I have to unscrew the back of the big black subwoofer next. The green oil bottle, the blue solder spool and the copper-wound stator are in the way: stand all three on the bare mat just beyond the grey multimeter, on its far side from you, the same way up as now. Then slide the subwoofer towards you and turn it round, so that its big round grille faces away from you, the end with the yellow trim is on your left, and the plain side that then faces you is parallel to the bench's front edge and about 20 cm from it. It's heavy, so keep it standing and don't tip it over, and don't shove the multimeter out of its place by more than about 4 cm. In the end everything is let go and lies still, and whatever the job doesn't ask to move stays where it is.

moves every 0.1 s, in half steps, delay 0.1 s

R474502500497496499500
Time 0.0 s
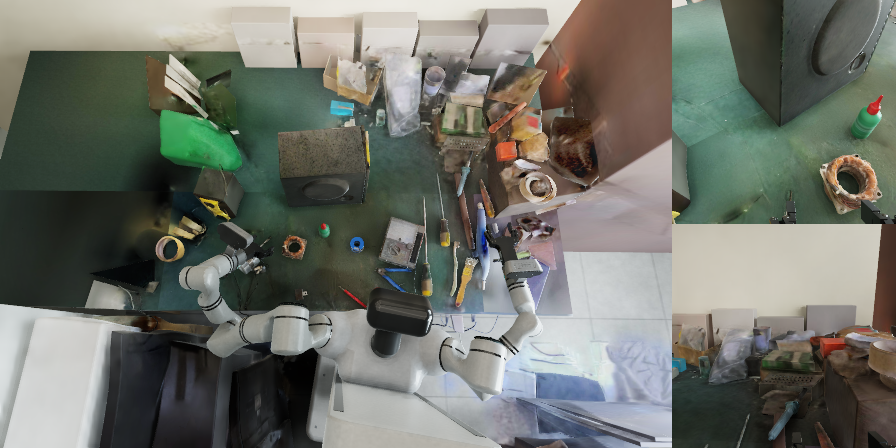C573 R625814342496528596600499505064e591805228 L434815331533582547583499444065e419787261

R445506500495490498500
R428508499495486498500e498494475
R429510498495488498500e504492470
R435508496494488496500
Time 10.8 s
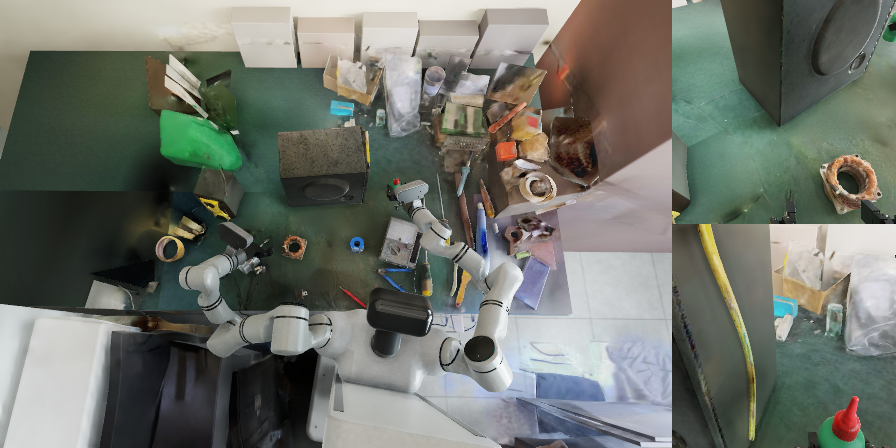C573 R545829385476564573595500532035e604776290 L434815331533582547583499444065e419787261

R530524539500512500490
R526540530500510500490
R500544511
R493540499
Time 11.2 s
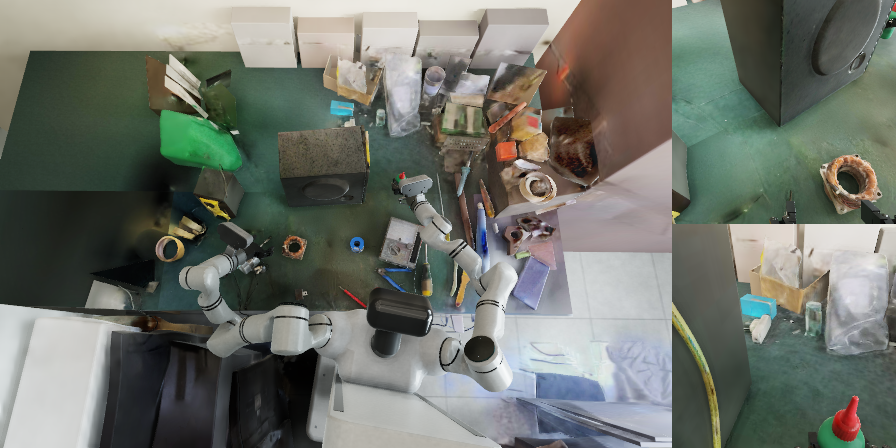C573 R550834391480564574597500526035e600778290 L434815331533582547583499444065e419787261

R497528499
R496518502
R500520500
R497512499
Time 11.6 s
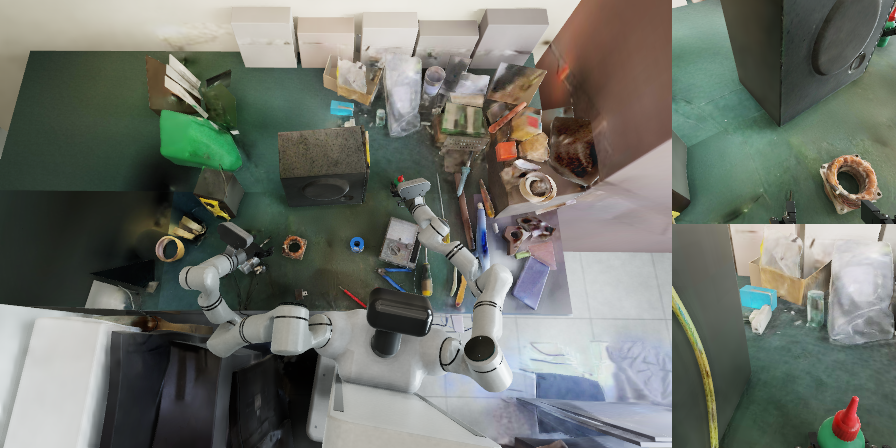C573 R550840392480564574597500526035e599781289 L434815331533582547583499444065e419787261

R497504499
R498500501500498500520
R500500500500498500520
R500498500500500500516
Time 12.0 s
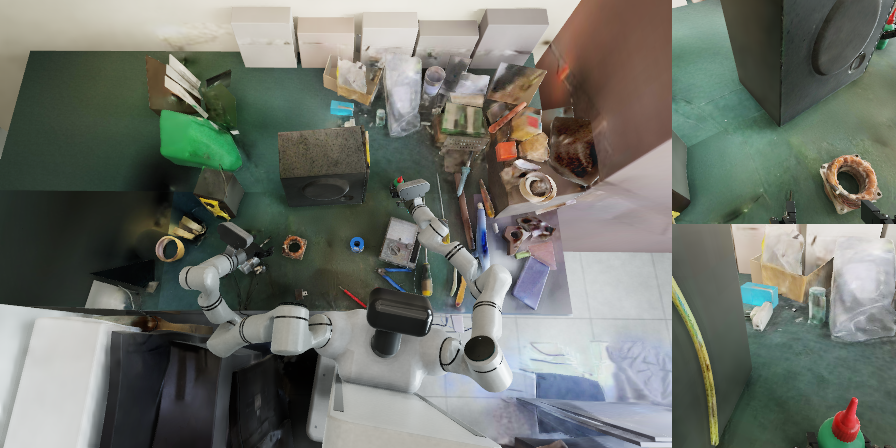C573 R550841391480564574596500526045e598781289 L434815331533582547583499444065e419787261

hold
hold
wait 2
R503480486
R507458471
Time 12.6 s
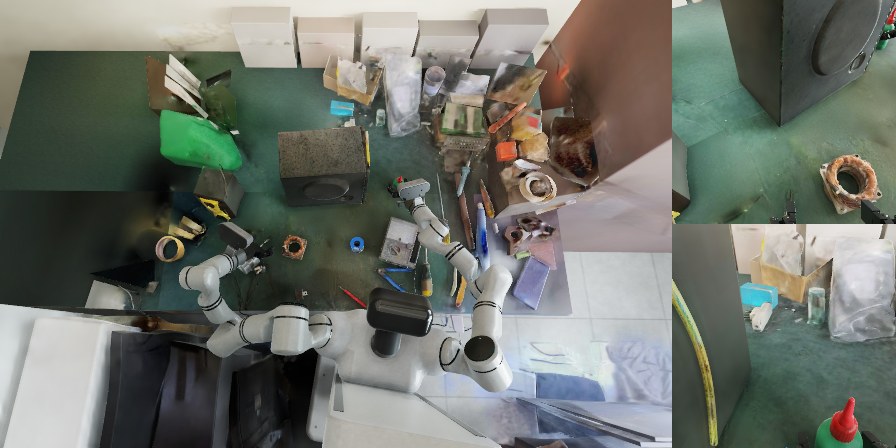C573 R549840391480564574596500526054e599781289 L434815331533582547583499444065e419787261

R518438461
R526428456
R520454471
R514488492e507506490
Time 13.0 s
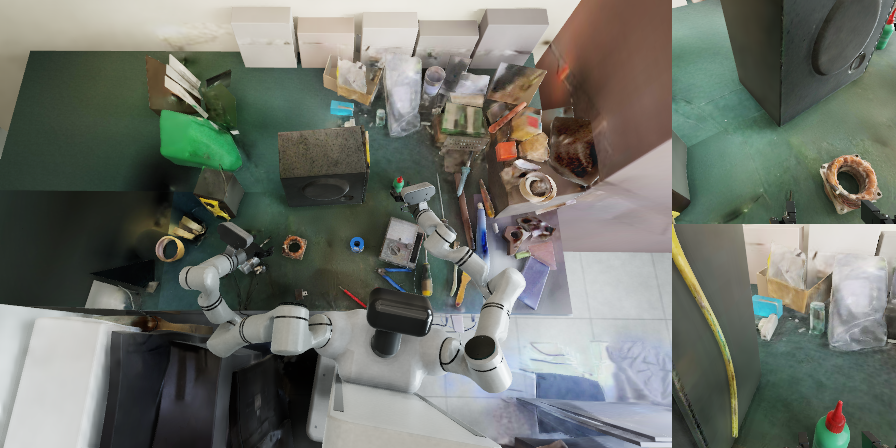C573 R551828383479564574596500527054e606779286 L434815331533582547583499444065e419787261

R508504499e497510493
hold
R504502500
hold
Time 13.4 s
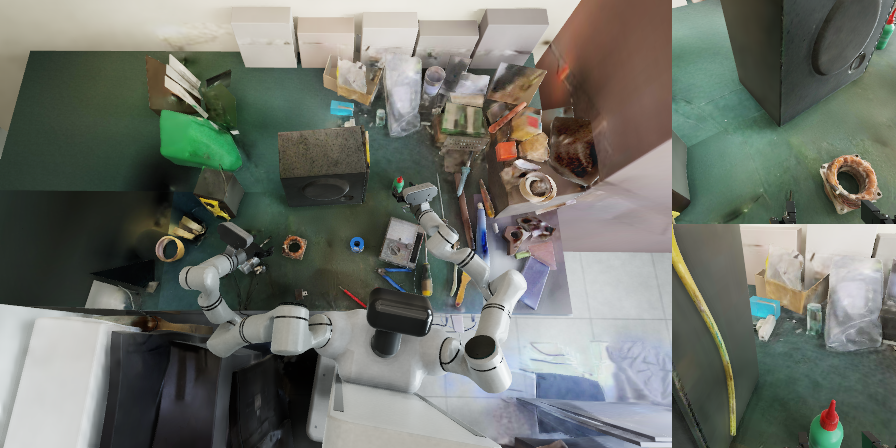C573 R552827382480564574596500526054e607780285 L434815331533582547583499444065e419787261

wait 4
R484502479500492500511
R470506456500482500511
R459510442500476500507
R460510439500478500500
R457508438500476500500
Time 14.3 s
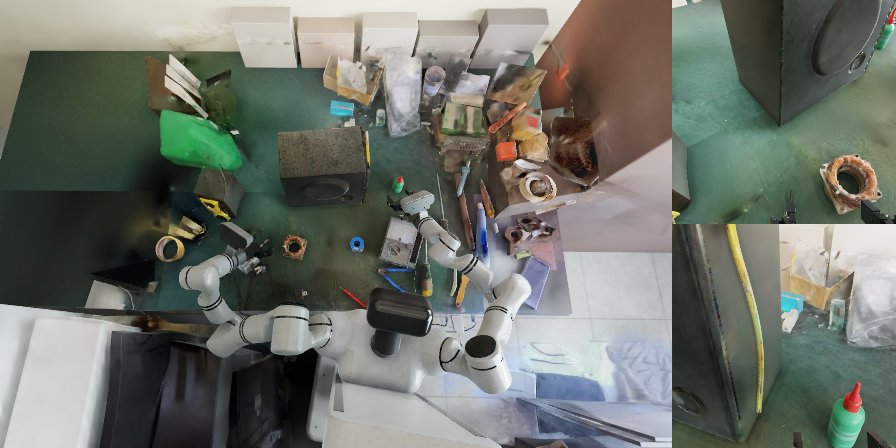C573 R546828374471564571593500538063e610781282 L434815331533582547583499444065e419787261

R471506458498484501500
R473506459498486501500e509510481
R463506446500480500500e509514476
R454510435499476503500
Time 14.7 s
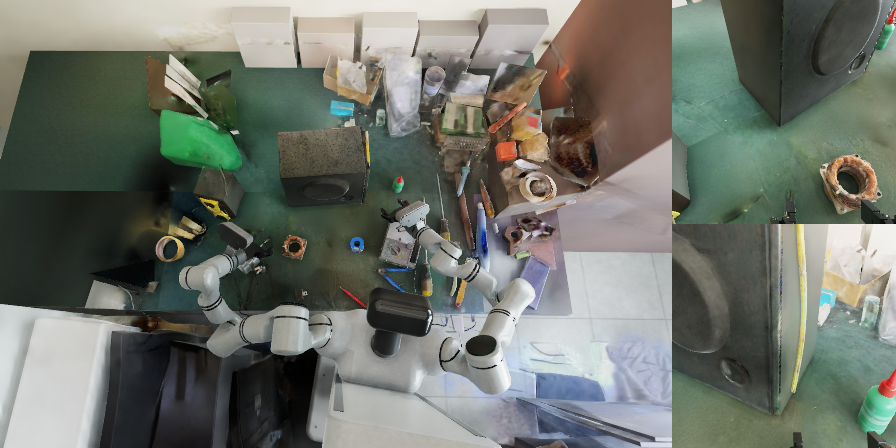C573 R540829364462564567587499550063e613782279 L434815331533582547583499444065e419787261

R467508455499482503500
R472506456498484501500
R463506446500480500500
R454508435501476502500
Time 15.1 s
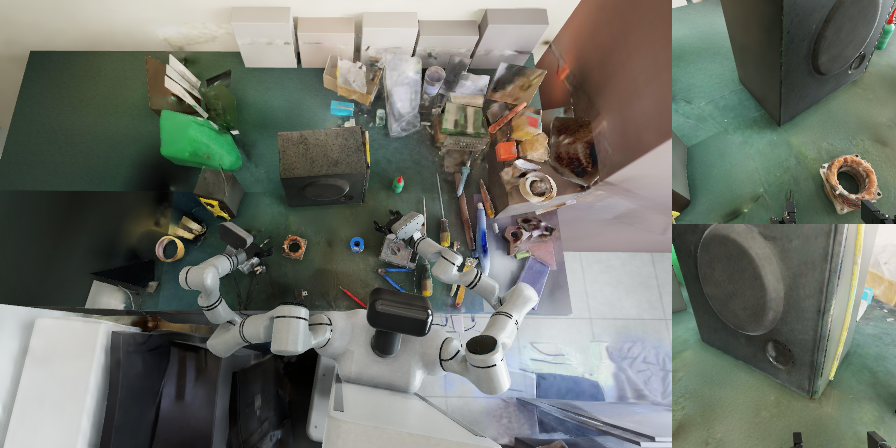C573 R532831354453564561579500562063e615783276 L434815331533582547583499444065e419787261

R470506456499484503500
R471506458498484501500
R468504453500480500500
R466504452500480500500e500506491
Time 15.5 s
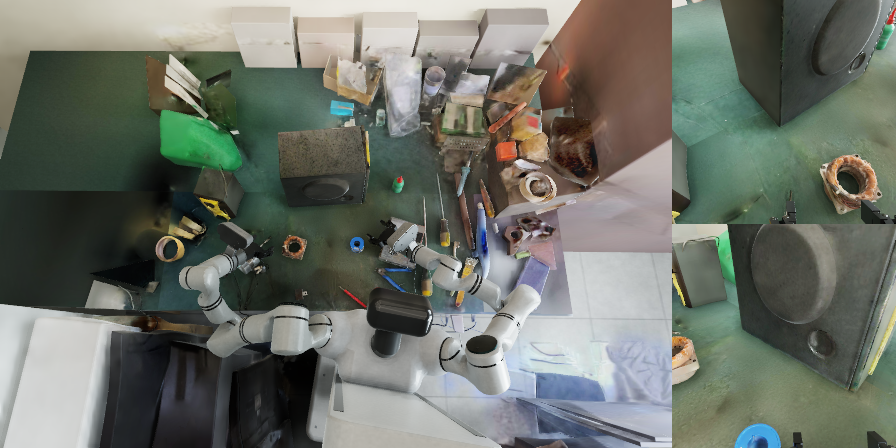C573 R526833344445564554570500571063e617783274 L434815331533582547583499444065e419787261

R475502463500486500500e499510492
R478504470497492503500
R480502474498492501500
R483502477500492500500
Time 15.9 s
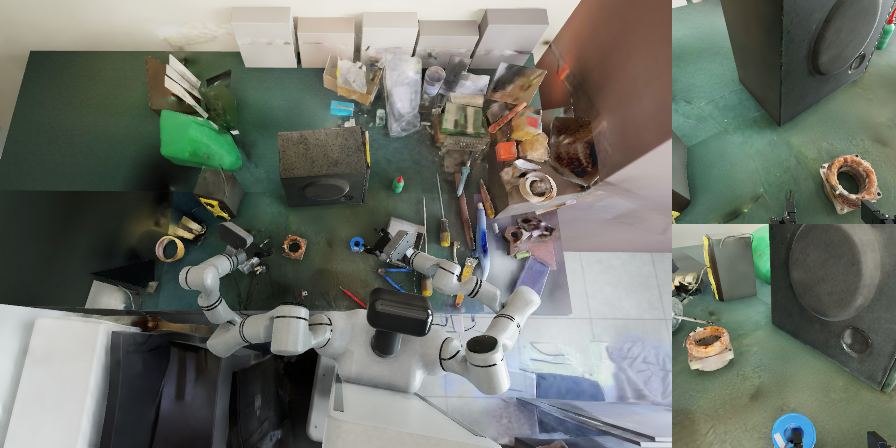C573 R522833338441564549563500577063e617784273 L434815331533582547583499444065e419787261

R483500481500492500500
R486502484499494503500
R486500484501494502500
R491502484500494500500
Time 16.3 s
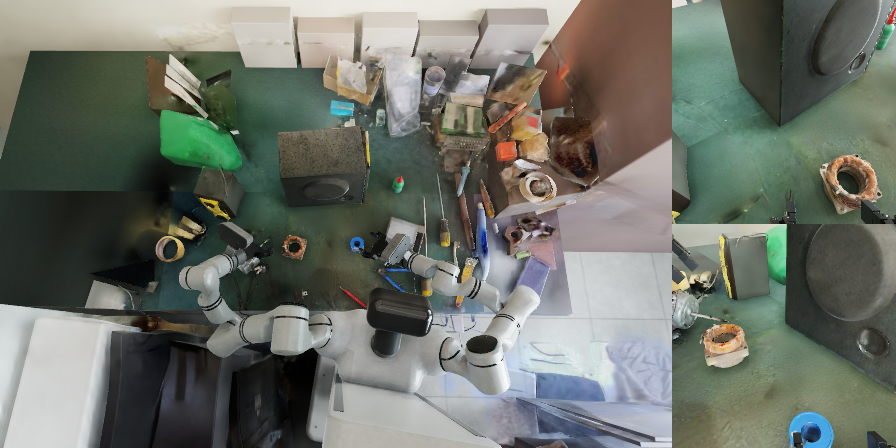C573 R519833334438564546560500580063e617784273 L434815331533582547583499444065e419787261

R489502485500494500500
R491500489
R495498493
R496498495
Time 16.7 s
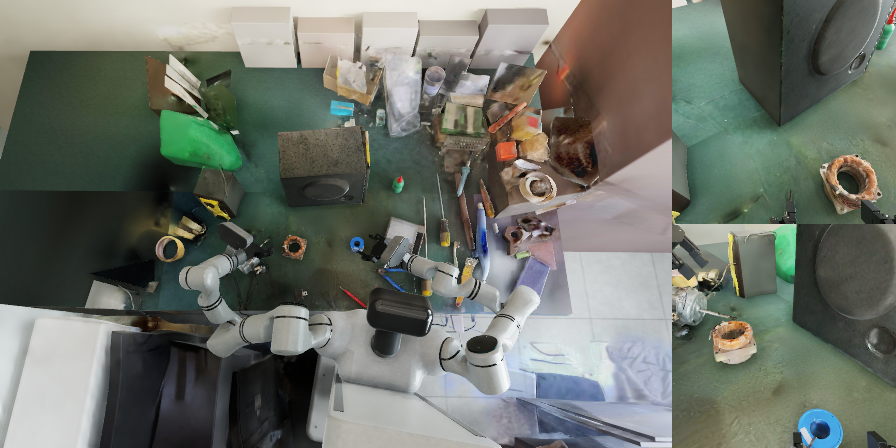C573 R518834332437564544558500582063e617784273 L434815331533582547583499444065e419787261

R497500497
R497500497
R497500497
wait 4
R487516506
R475532513
R472536515
R472530515
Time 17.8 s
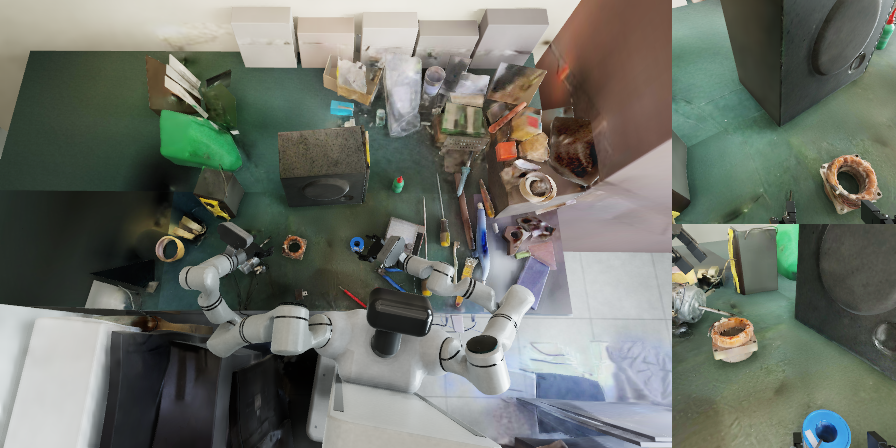C573 R515838333437564544557500582063e614786274 L434815331533582547583499444065e419787261

R472530517
R473528518
R482516510
R495504502
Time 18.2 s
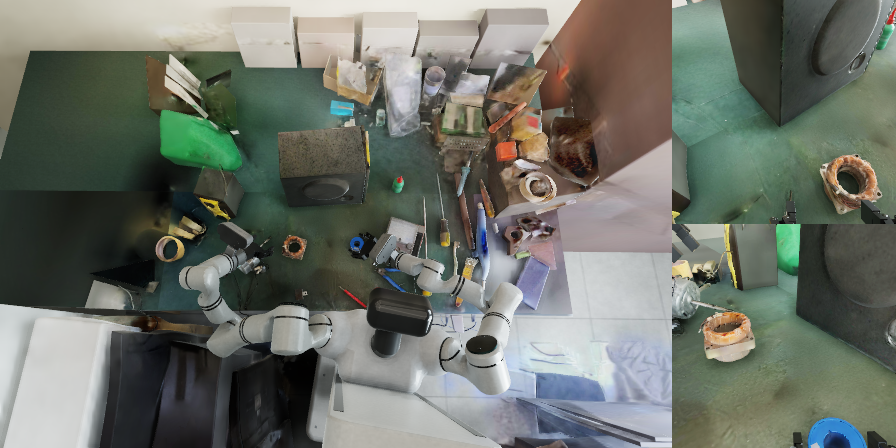C573 R510844336437564544557500582063e608788276 L434815331533582547583499444065e419787261

R501500502500500500469
R503500501500500500469
R503500503500500500478
R503500503500500500485
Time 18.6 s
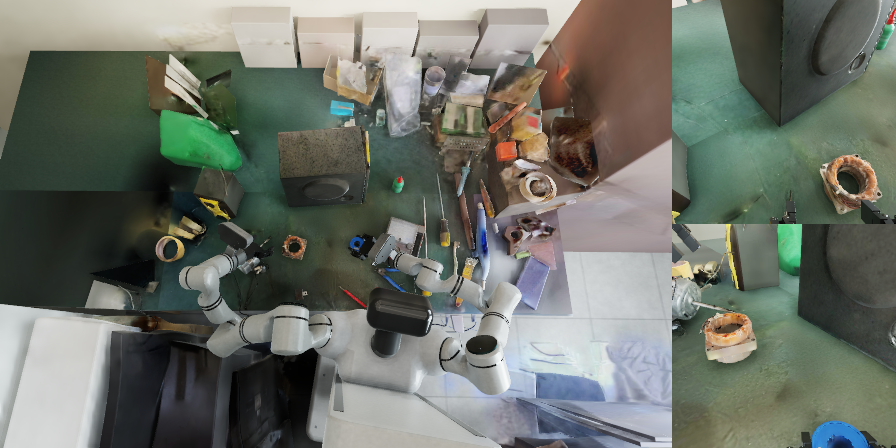C573 R509844336437564544557501582048e608789276 L434815331533582547583499444065e419787261

R501500502502500499485
R501500502502500499485
R500482500
R500464500
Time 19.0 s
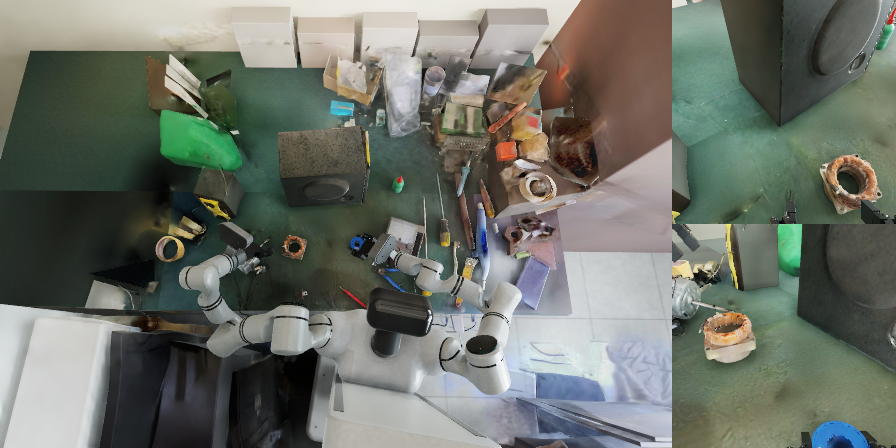C573 R509844337437564544557500582048e608788276 L434815331533582547583499444065e419787261

R499442503
R499436503
R499444503
R498452501e499492512
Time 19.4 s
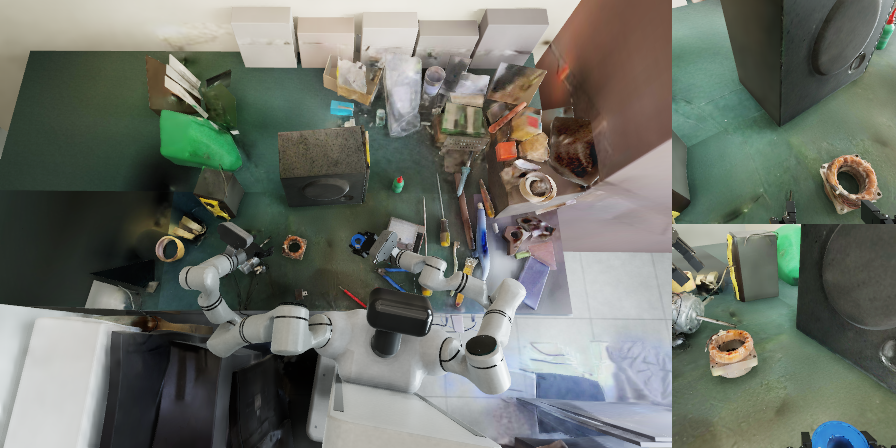C573 R510834337437564544557500582048e609785279 L434815331533582547583499444065e419787261

R498474501e495500504
R496488500
R497498497
R497496499
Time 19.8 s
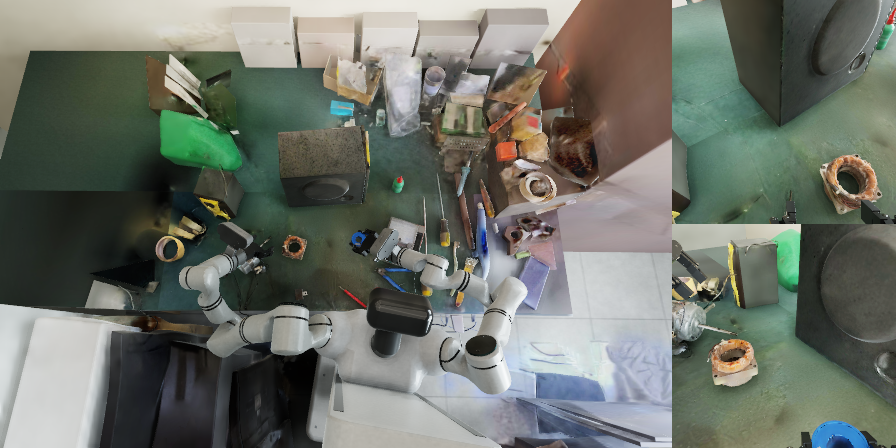C573 R510829337437564544557500582048e610784280 L434815331533582547583499444065e419787261

R497496499
R497496499
hold
R516494517500506500490
R534490533500512500490
R551488546500516500490
R557490549499518498490
R557490549499518498490
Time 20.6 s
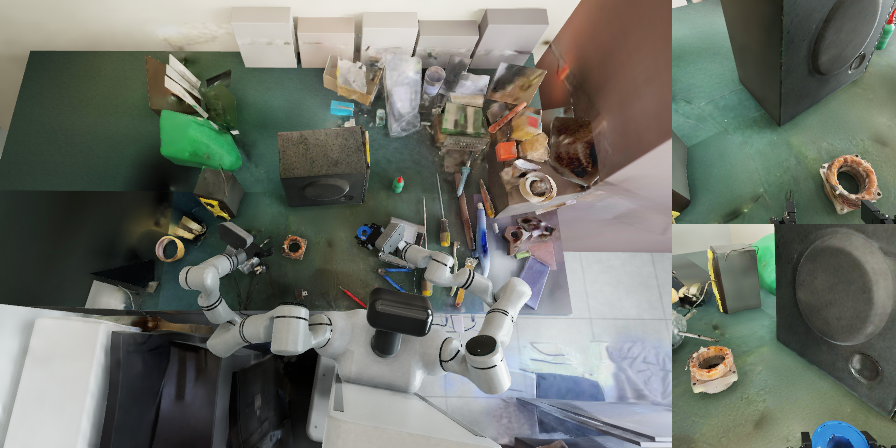C573 R516827343441564549564500577048e612783279 L434815331533582547583499444065e419787261

R556492548500516500490
R557492549500518500490
R560494552500518500490e508500492
R536496532500510500490e502504495
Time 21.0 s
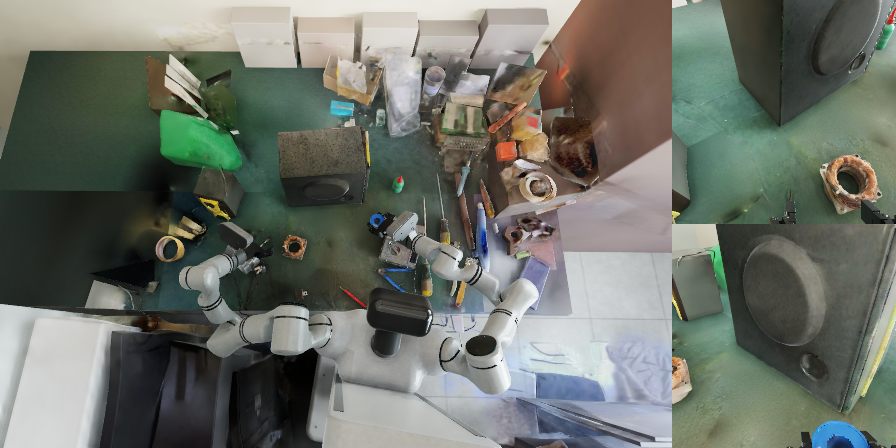C573 R527825353447564556572500569048e614781279 L434815331533582547583499444065e419787261

R537502530498514501490
R543500538498516501490
R560498552499520498490
R536498532500512500490
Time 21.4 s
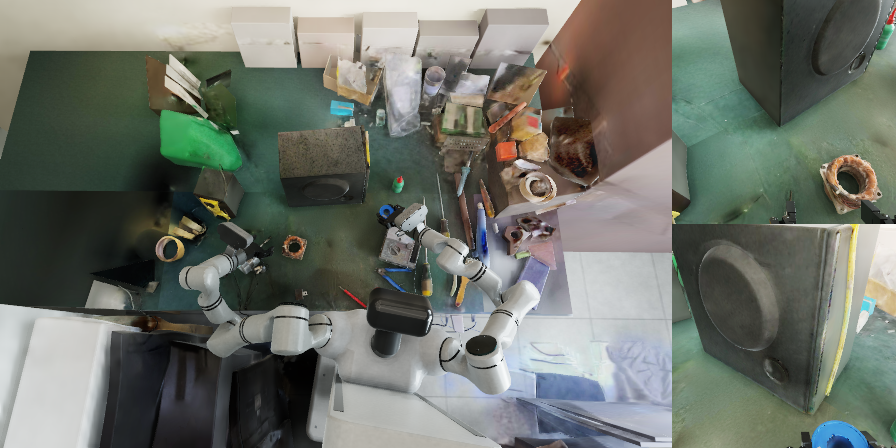C573 R536825361453564560579501561048e615781278 L434815331533582547583499444065e419787261

R533500531502512499490
R546504541500518500490
R560504552500522500490
R533502531500514500490
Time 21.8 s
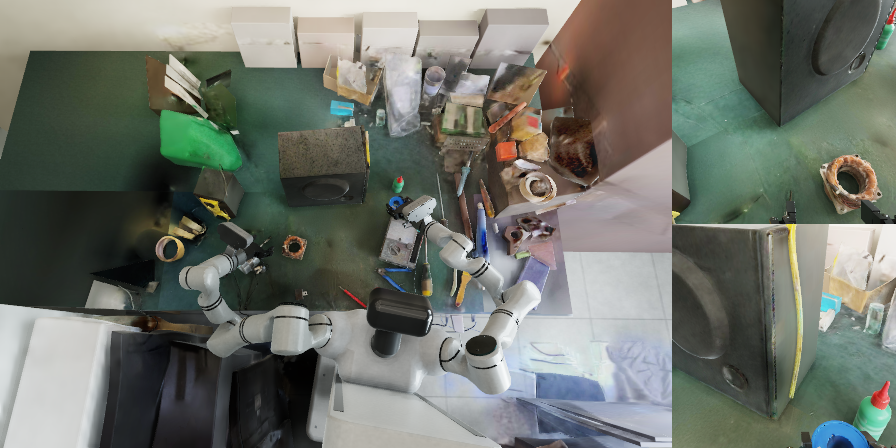C573 R545825369460565565585500552048e615781279 L434815331533582547583499444065e419787261

R532506532502514499490e487512501
R542512541500518500490
R557518549500522500490
R531508530500512500490
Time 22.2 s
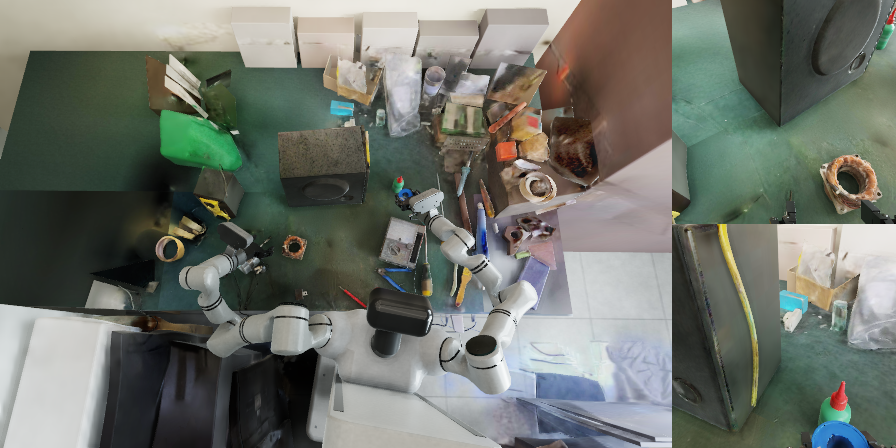C573 R554827376469565570591500541048e613782279 L434815331533582547583499444065e419787261

R529506531502512499490
R542512541500516500490
R554518548500518500490
R546524545503516501490
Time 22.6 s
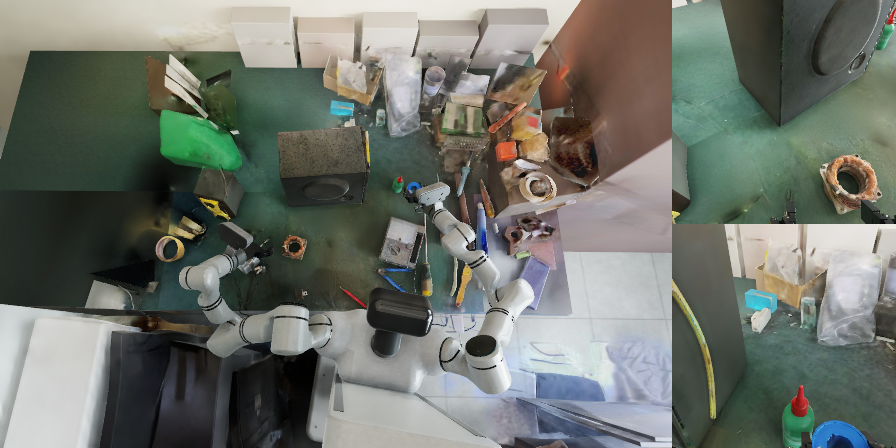C573 R562830384476565572595500531048e611782281 L434815331533582547583499444065e419787261

R539534540502516499490
R520546522500510500490
R502548510
R496540502
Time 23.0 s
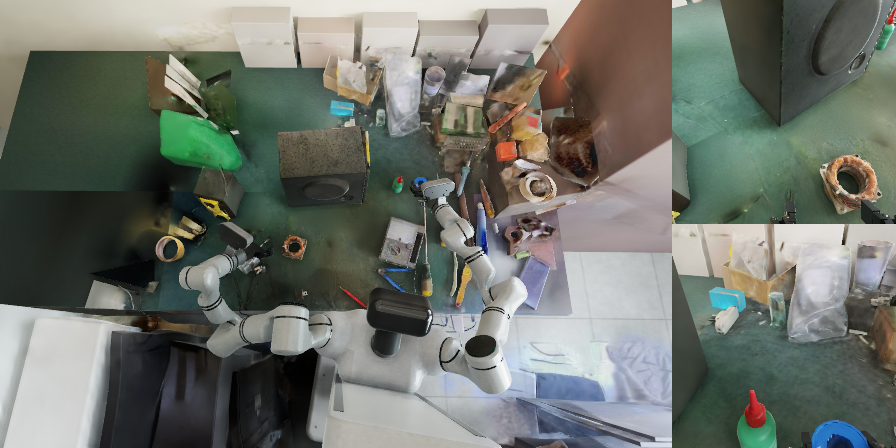C573 R569837390483564575597500523048e607784282 L434815331533582547583499444065e419787261

R501530497
R498518501
R499520498
R500512500e491510495
